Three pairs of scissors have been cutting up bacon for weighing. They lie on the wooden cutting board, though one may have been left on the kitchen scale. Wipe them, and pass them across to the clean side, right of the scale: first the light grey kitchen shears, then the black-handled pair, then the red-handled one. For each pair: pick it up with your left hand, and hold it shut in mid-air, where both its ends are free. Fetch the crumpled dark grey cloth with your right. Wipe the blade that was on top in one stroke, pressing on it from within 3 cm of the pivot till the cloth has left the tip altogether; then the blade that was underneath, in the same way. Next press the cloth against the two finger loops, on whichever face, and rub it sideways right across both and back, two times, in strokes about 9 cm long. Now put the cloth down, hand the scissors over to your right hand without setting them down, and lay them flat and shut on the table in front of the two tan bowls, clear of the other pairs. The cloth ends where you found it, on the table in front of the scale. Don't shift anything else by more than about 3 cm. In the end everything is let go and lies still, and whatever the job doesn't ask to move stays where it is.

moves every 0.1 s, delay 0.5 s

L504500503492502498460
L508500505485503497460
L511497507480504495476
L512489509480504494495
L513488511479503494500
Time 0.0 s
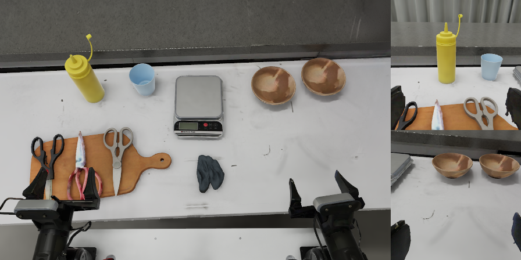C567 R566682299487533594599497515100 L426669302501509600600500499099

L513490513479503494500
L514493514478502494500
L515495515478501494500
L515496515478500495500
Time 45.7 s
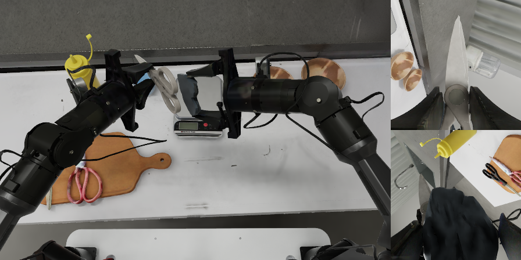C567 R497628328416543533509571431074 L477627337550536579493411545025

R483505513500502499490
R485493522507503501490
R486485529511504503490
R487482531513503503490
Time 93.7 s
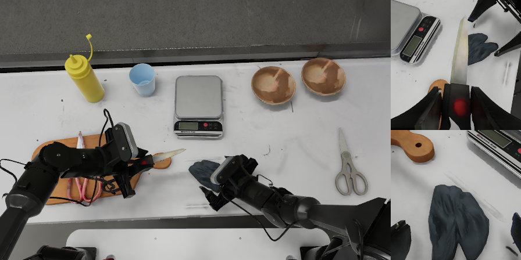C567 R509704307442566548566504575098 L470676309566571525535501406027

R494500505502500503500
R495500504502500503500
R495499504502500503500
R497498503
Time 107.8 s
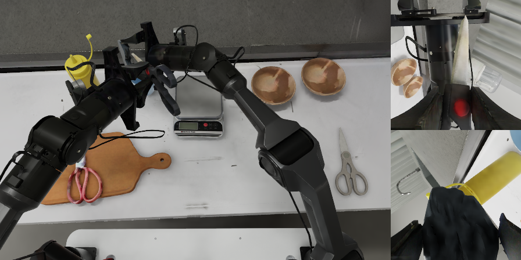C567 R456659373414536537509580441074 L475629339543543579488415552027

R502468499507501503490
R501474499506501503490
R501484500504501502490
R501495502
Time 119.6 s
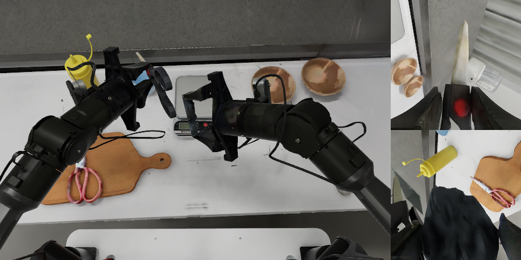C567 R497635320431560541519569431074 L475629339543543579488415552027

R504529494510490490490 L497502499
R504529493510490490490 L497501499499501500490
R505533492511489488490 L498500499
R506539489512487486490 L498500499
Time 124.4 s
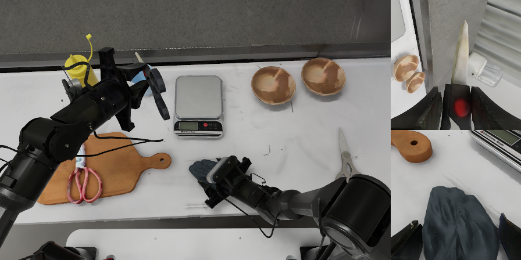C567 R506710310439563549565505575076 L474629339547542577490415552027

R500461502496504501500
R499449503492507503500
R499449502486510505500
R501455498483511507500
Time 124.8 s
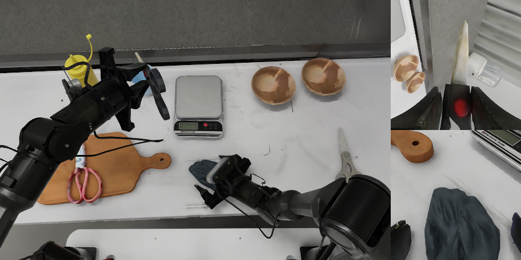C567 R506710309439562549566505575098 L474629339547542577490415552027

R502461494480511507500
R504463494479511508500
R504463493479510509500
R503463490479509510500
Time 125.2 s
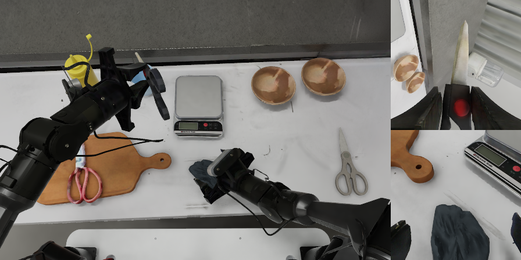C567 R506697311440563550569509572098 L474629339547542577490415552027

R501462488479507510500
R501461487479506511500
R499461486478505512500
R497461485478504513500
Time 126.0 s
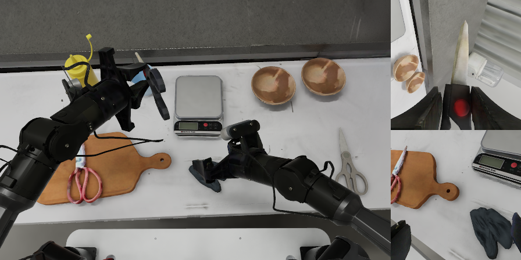C567 R506669308436568537576549543098 L474629339547542577490415552027

R487459487479499518500
R485459487479498519500
R484461489478498519500
R483462490478498520500
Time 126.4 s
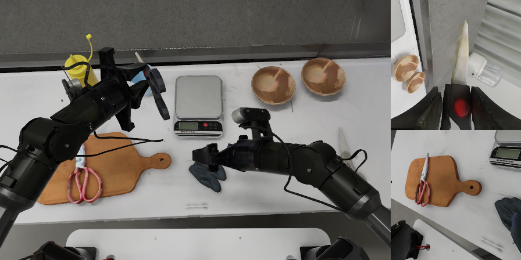C567 R505656306428564529570567526098 L474629339547542577490415552027

R483462492478497520500
R483462493478496521500
R483462494478496521500
R483461495478496521500
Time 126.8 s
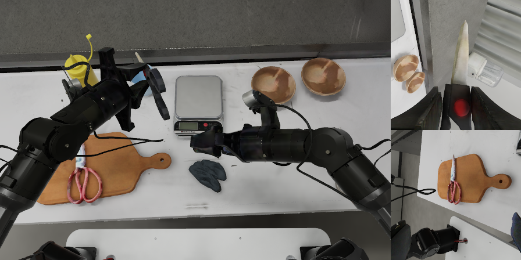C567 R503643306418554522557582511098 L474629339547542577490415552027

R483461496478495521500
R483461496478494522500
R483463497478494522500
R482463497478494522500
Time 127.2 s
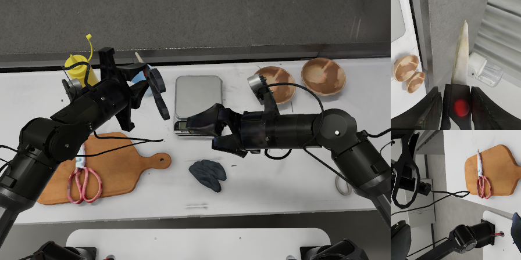C567 R500632308410541518540591493098 L474629339547542577490415552027

R483468494482493519500
R485474491487493515500
R487478489491492512500
R488479488492492511500
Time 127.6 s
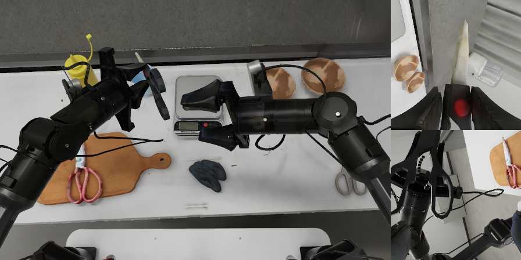C567 R496623313405527515523594474098 L474629339547542577490415552027

R489479487493492511500
R489479487493492511500
R490480486494492510500
R492481485495492509500
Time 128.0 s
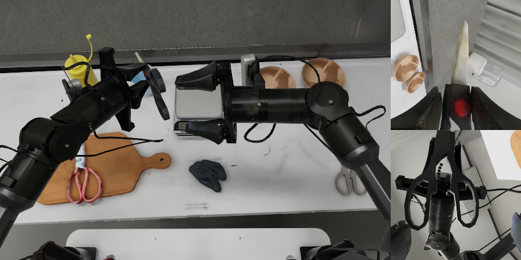C567 R492619316402517514510591459098 L474629339547542577490415552027

R495482484496492508500
R496482483497491508500
R496482483498491508500
R496482482498491508500
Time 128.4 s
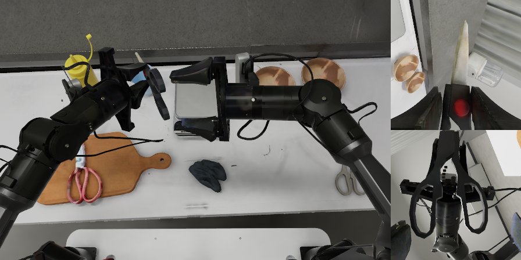C567 R490618318402514515506589454098 L474629339547542577490415552027

R497485482498491506500
R498489485499493504500
R499494489500495503500
R499498493500497501500
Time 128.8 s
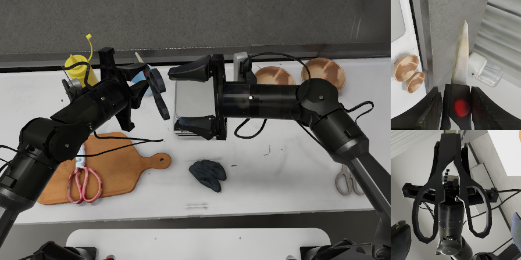C567 R489617319402513515504588453098 L474629339547542577490415552027

R500500496
R500501498
hold
hold
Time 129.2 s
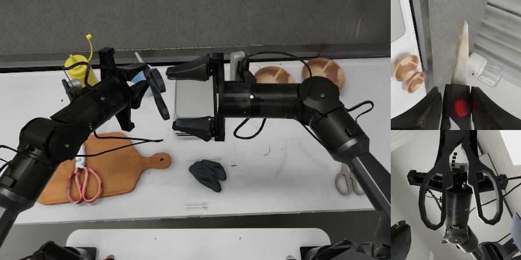C567 R488614317401508511502587451098 L474629339547542577490415552027

hold
R496503503
R491505506
R490507510
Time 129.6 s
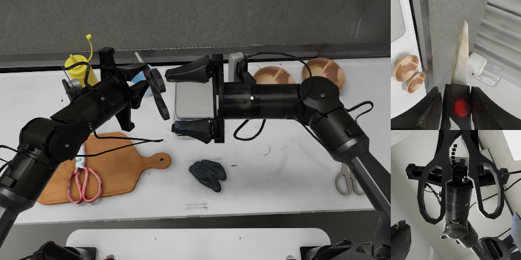C567 R488613315401507508502587451098 L474629339547542577490415552027

R492507514
R494504514
R497501511
R497500510
R497501510
R496501510
R496501510
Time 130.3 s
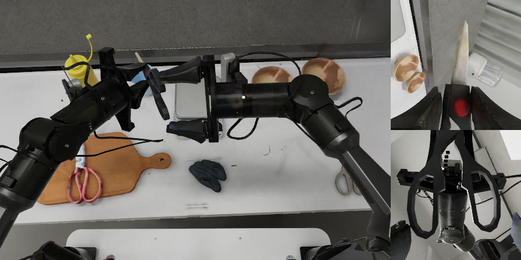C567 R485615316400508506504587451098 L474629339547542577490415552027

R497500509
R499498506
R500497504
R500496503
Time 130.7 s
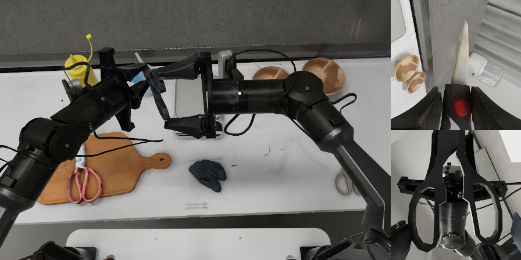C567 R484617319401508506504587451098 L474629338547542577490415552027

R500496502
R500496502
R500497502
R501498501
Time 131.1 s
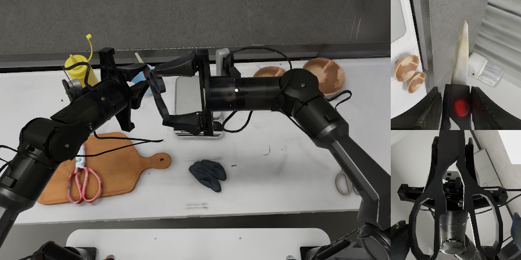C567 R483618321401508507504587451098 L474629338547542577490416553027

hold
hold
hold
R500500500500500501460
R500500500500500501460
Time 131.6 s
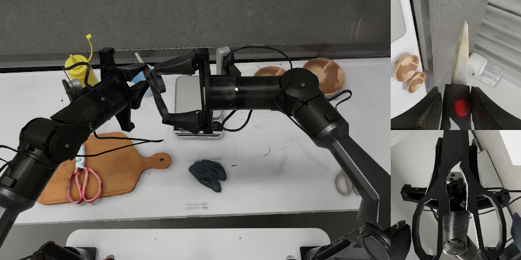C567 R483617321401507508503587451098 L474629338547542577490416553027

R500500500500500500460
R500500500500500500460
R500500500500500500460
hold
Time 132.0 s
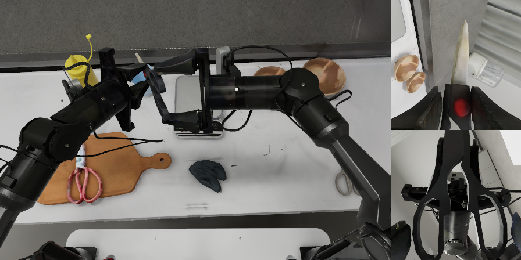C567 R483617321401507508503587451098 L474629338547542577490416553027

hold
hold
hold
R500499500 L500501500500500500533
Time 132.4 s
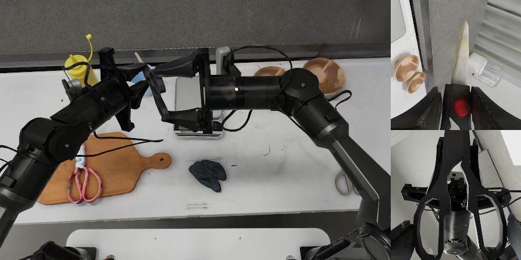C567 R483617321401507508502587451090 L474629339547542577490415552027

R500498500 L500501500499500501533
L500501500499500501526
L501502500499500501506
R509511500502500496490 L496508492499502506500
R518524500504500491490 L492514485498505511500
R521527499505500489490 L491515483498505512500
R523531494507499486490 L492524485497506515500
R524533490508498485490 L493531489496506516500
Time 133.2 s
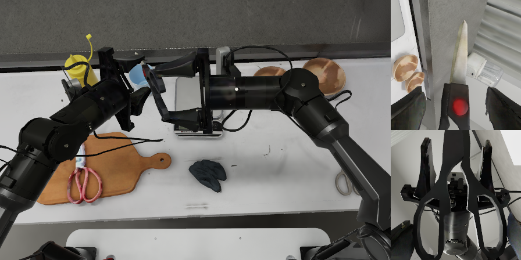C567 R483617321401507508502587452090 L474629339547542578489415552059

R522532490508498486490 L493532492497507516500
R524533491507498485490 L492534493497507517500
R526535491507499484490 L491534494497507517500
R526534492507499484490 L492533494496507516500
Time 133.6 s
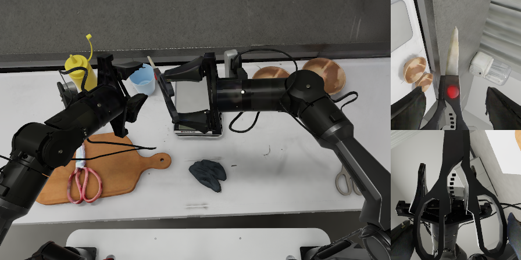C567 R487624322402515510509588453090 L472630335547546576498415552059

R528535492507499484490 L490534494496507516500
R530536493507499484490 L489536494496507517500
R531536493506500484490 L488538494496507517500
R532537493506500484490 L487538494496507518500
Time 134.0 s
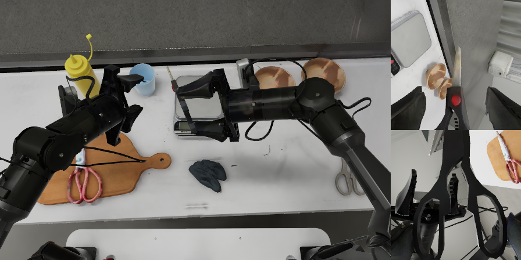C567 R494634320405529510523589460090 L470637332545554572516417553059

R533537494506500483490 L486538494495507518500
R534538495506500483490 L485538494495508518500
R536538496505500482490 L483539494495508518500
R537538496505500482490 L482540494494508518500
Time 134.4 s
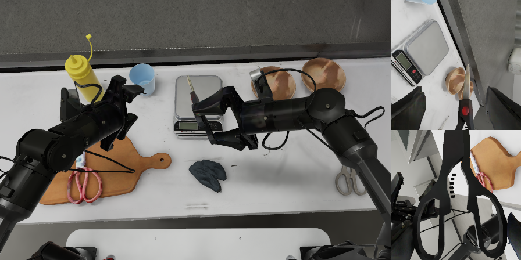C567 R503644317411543513538587467089 L467645330541561568532421552059

R538538496505501482490 L481540494493508518500
R528529498504501487490 L485533494494505513500
R528529498503501486490 L484533493494506513500
R532531499504501485490 L481535493493506514500
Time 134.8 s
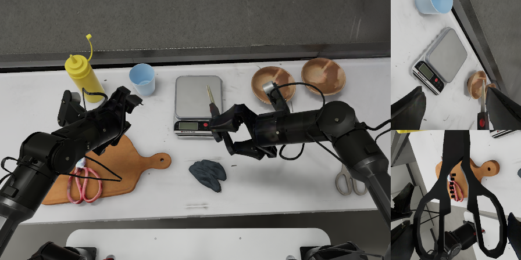C567 R513653314419556515551582473089 L464652329536567565548427549059

R539536498504501482490 L478537492494508517500
R530529500503501486490 L483531493493506513500
R531529499503501486490 L481532491493506514500
R535531498504501484490 L477534490493506515500
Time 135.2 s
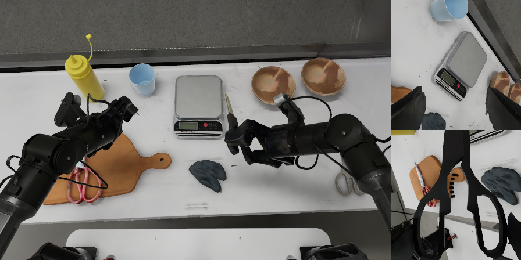C567 R522662311427567517563574477089 L459659328531572562561435546059

R541535497505501481490 L473538489492507517500
R544537497505501480490 L469537488492508518500
R546537497505501479490 L467536487492508518500
R544535497504500480490 L467535486492508518500
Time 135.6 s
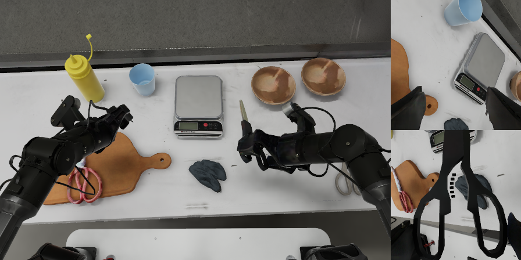C567 R530669309436574520572567480089 L454665327525576560571443542059

R545534497505500479490 L464534485492508518500
R547534498506499478490 L461532484492509519500
R544531499505499479490 L465529485493508517500
R544531500506499478490 L463526483493509518500
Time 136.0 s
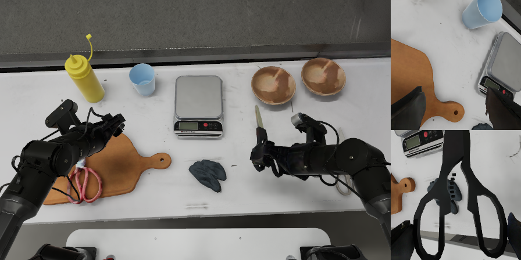C567 R538675307446581524580558483089 L448671326519580557580454538059

R546531500507498477490 L460524482494509519500
R541527502506498480490 L466521483494508516500
R540528504508496479490 L471519484494507514500
R539529505509496478490 L475517485494507513500
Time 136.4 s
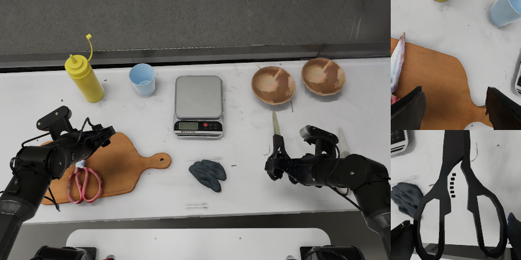C567 R551685304462588530589543487089 L435679323508584553590472532059

R534525506509496481490 L480515486494505510500
R528524506507496484490 L487513488494504507500
R522522507507496486490 L493512490494502504500
R520522507506496487490 L496511491495501502500
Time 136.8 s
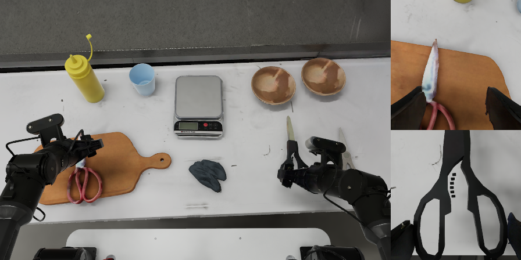C567 R559692302475591534595530490089 L426682320498586552596487525059

R517520506504495489490 L496512491495500502500
R514517506503495490490 L497512491494500502500
R513514505502496491490 L497512491494500501500
R512513504502497493490 L498510492495500501500
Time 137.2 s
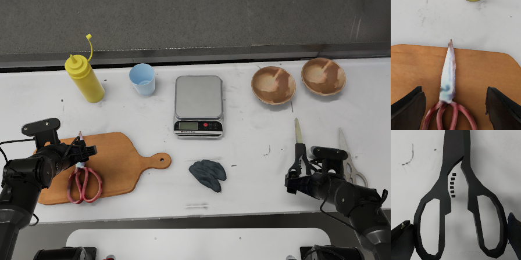C567 R567701302487590542598517494089 L420684318493585552598497520059

R510513503502497493490 L499508494496500500500
R510513503501497493490 L499507495496500500500
R510512503501498493490 L500505497497500500500
R509509503501497494490 L500503498
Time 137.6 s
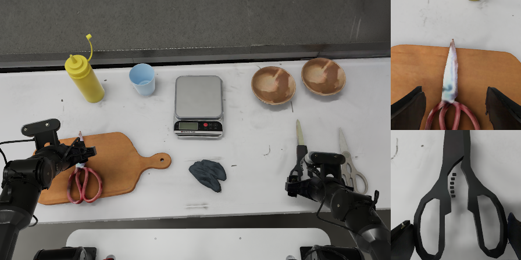C567 R570706302492589544599511496089 L419684318492585551598498519059

R508507503501496494490
R507506503501496494490
R508505503501497494490
R508505503501497494490
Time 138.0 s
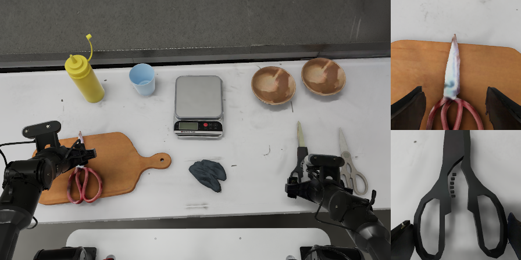C567 R570709302493589545599510495089 L419686317491587549598499519059

R507505503501497494490
R506503503501497495490
R504501503501497497490
R502500502
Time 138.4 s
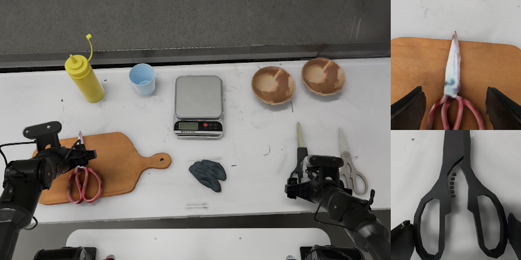C567 R571710302494589545599509496089 L419686316491587548598499519059

hold
hold
hold
hold
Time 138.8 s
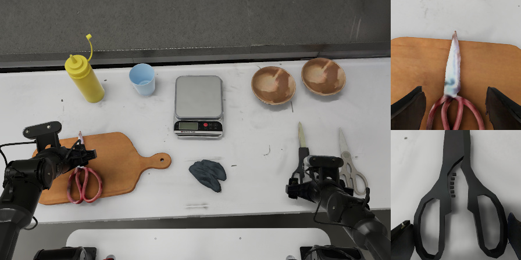C567 R572711302497589545600505497089 L419686316491587548598499519059

hold
hold
hold
R500500499500500500514 L498514504501500501500
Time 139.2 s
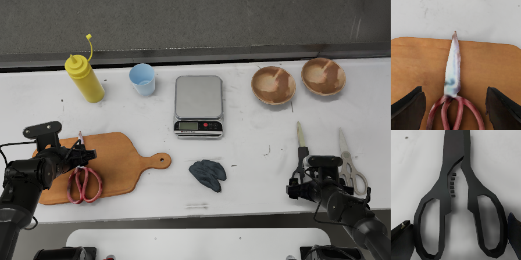C567 R573711302497589546600504500089 L419686316491587548598499519059

R500501499500500500510 L495528508502499501500
R499501499499500500509 L494538512503499501500
L495527512504498501500
R499501498 L497527510505499500500
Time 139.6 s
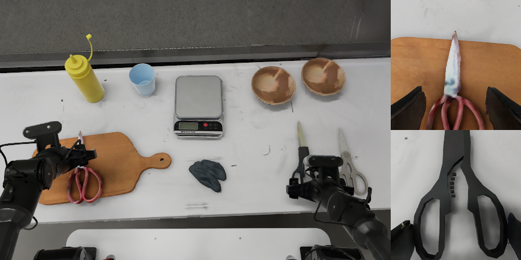C567 R573711303497589546600504499089 L419686316491587548598499519059

R499501498 L499531508505499499500
R498501498 L500527506505500499500
R498489498 L501517505505500499500
R499477498 L502508505504500499500
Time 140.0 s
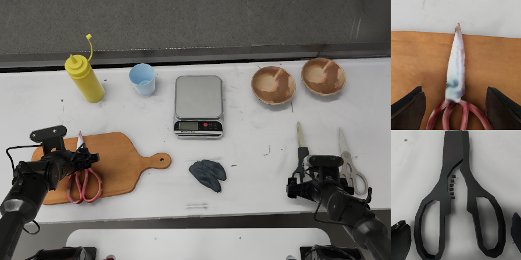C567 R573711303497589546600504498098 L417696317490588546598501519059

R500469497 L502503504503499499500
R500471496 L501501502
R501476495 L501502500
R501480495 L502502500
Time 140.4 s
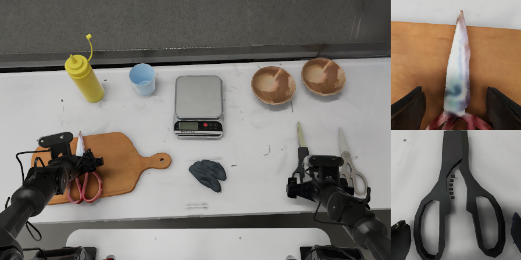C567 R573711303497589546600504498099 L417706318490587548598501519059

R501483496 L502502499
R501486497 L502502499
R501488498 L502502499
R501489499 L501502498
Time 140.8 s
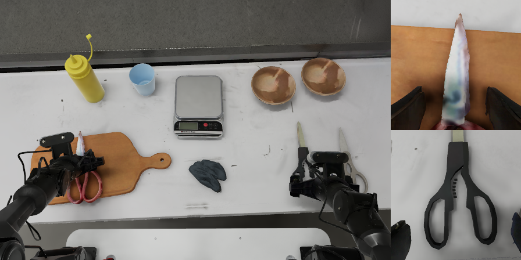C567 R572703302497589545600504499099 L417707319490586550598500519059

R501489499 L501502498
R501489499 L501502498
R501491499 L501502498
R502494500 L501501498
